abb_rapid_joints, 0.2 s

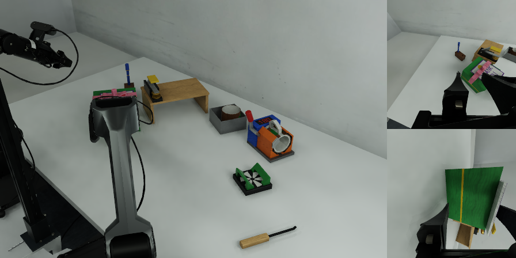R joints 56 128 -78 5 -22 -92, 327 200 73, 52 75 -40, 24 32 92, 98. L joints 12 43 -42 4 37 -4, 248 360 258, 79 22 -57, 25 -97 -3, 49. Camera -274 -748 738, 60 59 -54, 70 -71 -1
T_ROB_R: MoveAbsJ [55.7,128.1,-77.9,4.6,-22.0,-92.3], vmax, fine, tool0;
T_ROB_R: g_MoveTo 98.5;
T_ROB_L: MoveAbsJ [12.4,42.8,-41.5,4.2,37.1,-4.3], vmax, fine, tool0;
T_ROB_L: g_MoveTo 49.3;

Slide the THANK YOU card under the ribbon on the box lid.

T_ROB_R: MoveAbsJ [55.8,129.7,-78.9,4.2,-20.4,-92.4], vmax, fine, tool0;
T_ROB_R: g_MoveTo 99.5;
T_ROB_L: g_MoveTo 50.3;
